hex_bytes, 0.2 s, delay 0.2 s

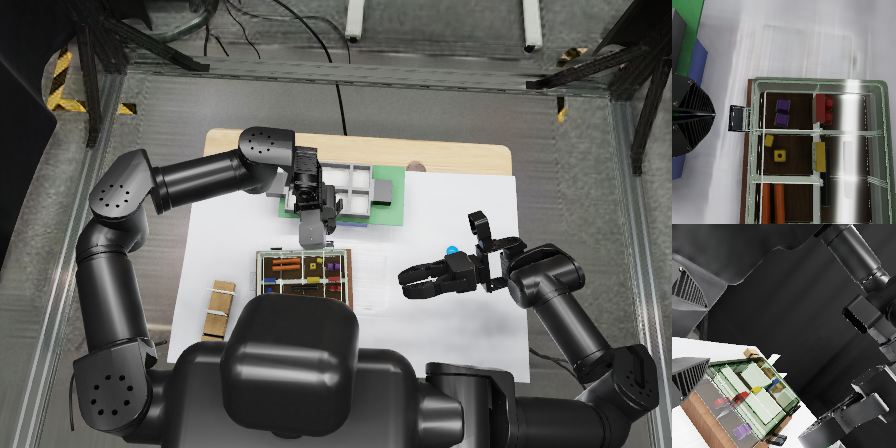R 161 1111 241, -97 8 -22, -9 72 68, 39. L -4 1163 385, 17 98 -13, -98 17 -4, 0. Camera 1252, 1 95 32, 100 -1 0

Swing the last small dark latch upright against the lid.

80080080080080080093C7F78228B6800800800FFF
